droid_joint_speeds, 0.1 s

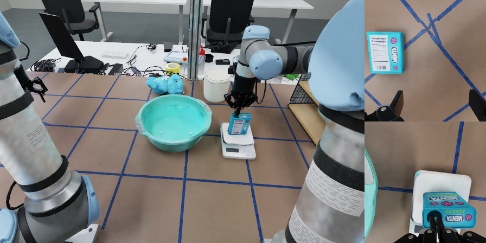R joints 94 -76 102 -116 -90 -4, 545 -200 150, 0 0 -100, 14 -99 0, 6. L joints -49 -103 -103 -64 90 -10, 502 633 154, 0 1 -100, 77 -64 0, 87. Camera -111 -18 674, 74 5 -67, 7 -100 1

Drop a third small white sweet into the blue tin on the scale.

[0.00, -0.01, 0.00, 0.01, 0.00, 0.00, 1.00, 0.00, 0.00, 0.00, 0.00, 0.00, 0.00, 0.00]
